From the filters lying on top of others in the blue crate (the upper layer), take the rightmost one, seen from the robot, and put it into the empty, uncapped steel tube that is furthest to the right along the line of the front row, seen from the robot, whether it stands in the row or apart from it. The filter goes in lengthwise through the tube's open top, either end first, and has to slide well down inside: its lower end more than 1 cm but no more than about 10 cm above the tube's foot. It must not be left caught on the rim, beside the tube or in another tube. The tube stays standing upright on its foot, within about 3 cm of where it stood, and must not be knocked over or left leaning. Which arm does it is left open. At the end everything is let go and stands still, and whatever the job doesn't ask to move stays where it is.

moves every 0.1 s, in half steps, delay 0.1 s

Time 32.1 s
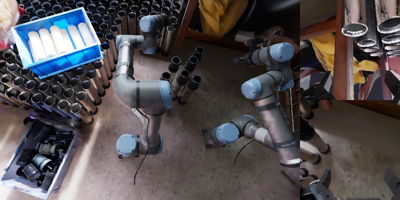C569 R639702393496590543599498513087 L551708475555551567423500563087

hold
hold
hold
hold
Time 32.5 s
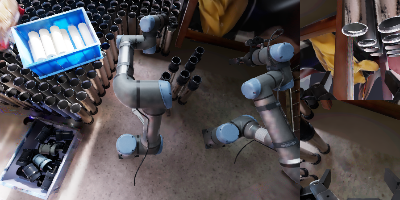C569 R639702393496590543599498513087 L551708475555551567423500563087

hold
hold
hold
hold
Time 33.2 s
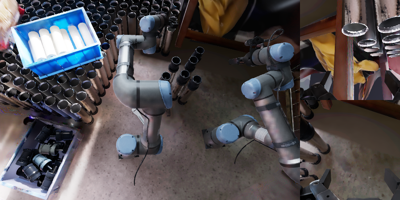C569 R639702393496590543599498513087 L551708475555551567423500563087

done
